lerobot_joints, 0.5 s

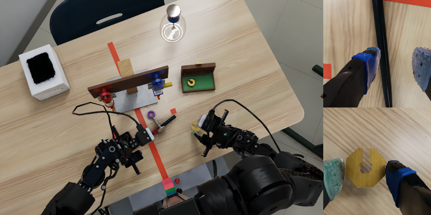R joints -23 44 -23 85 19 13 1, 203 -164 42, 58 44 -69, 62 -78 2, 32. L joints -29 -35 69 90 -30 -28 49, 215 49 55, 5 -34 -94, -99 -13 -1, 27. Camera 76 21 1105, 21 -9 -97, -39 -92 0
{"right_j1.pos": -22.7, "right_j2.pos": 43.9, "right_j3.pos": -23.1, "right_j4.pos": 85.3, "right_j5.pos": 19.5, "right_j6.pos": 13.3, "right_j7.pos": 1.0, "right_grip.pos": 35, "left_j1.pos": -29.3, "left_j2.pos": -34.8, "left_j3.pos": 68.8, "left_j4.pos": 89.8, "left_j5.pos": -29.7, "left_j6.pos": -27.9, "left_j7.pos": 49.0, "left_grip.pos": 30}

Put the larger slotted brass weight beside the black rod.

{"right_j1.pos": -19.2, "right_j2.pos": 44.7, "right_j3.pos": -23.8, "right_j4.pos": 77.4, "right_j5.pos": 18.2, "right_j6.pos": 18.2, "right_j7.pos": 6.2, "right_grip.pos": 18, "left_j1.pos": -29.3, "left_j2.pos": -34.8, "left_j3.pos": 68.8, "left_j4.pos": 89.8, "left_j5.pos": -29.7, "left_j6.pos": -27.9, "left_j7.pos": 49.0, "left_grip.pos": 31}
